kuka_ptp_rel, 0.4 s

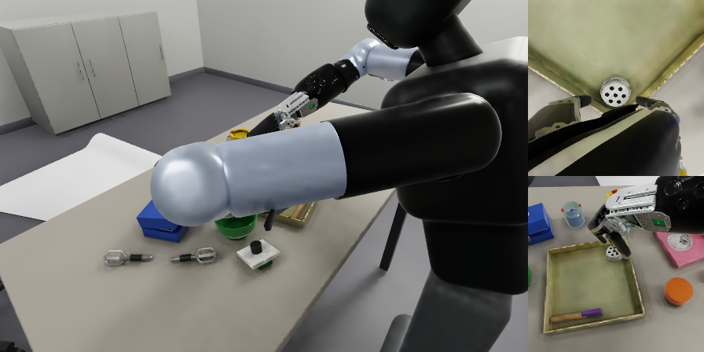R joints -106 -34 96 -79 6 25 33, 395 -9 39, 0 0 -100, 66 75 0, 56, tips 1 8 146, -9 80 135, -10 40 76, -28 43 76, -45 48 72. L joints -80 64 -90 -99 -89 30 -37, 412 230 64, 84 34 -43, 38 -93 1, 19, tips -21 24 138, -11 61 125, 0 49 79, 16 48 69, 34 54 70. Camera -32 591 496, 49 -67 -56, -81 -59 0

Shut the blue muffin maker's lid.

R: GRIP(61.7)
L: PTP_REL {A1 0.29, A2 -0.54, A3 -0.23, A4 0.25, A5 -0.40, A6 0.38, A7 -0.34}
L: GRIP(15.2)
